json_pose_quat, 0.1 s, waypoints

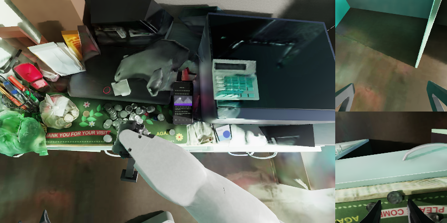R 701 -227 32, -1 0 -100, 49 87 0, 32. L 594 299 -233, 78 8 -62, -1 -99 -14, 89. Base. Camera 656 -258 590, 21 -19 -96, -37 -93 10
{"right": {"position": [0.701, -0.227, 0.032], "rotation": [0.004, -0.256, -0.967, 0.001], "gripper": 0.032}, "left": {"position": [0.594, 0.299, -0.233], "rotation": [0.063, -0.900, 0.034, -0.430], "gripper": 0.089}, "base": [0.000, 0.000, 0.000]}

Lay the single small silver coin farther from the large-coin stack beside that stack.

{"right": {"position": [0.701, -0.226, 0.028], "rotation": [0.004, -0.234, -0.972, -0.001], "gripper": 0.031}, "left": {"position": [0.594, 0.300, -0.233], "rotation": [0.063, -0.900, 0.033, -0.430]}, "base": [0.000, 0.000, -0.001]}
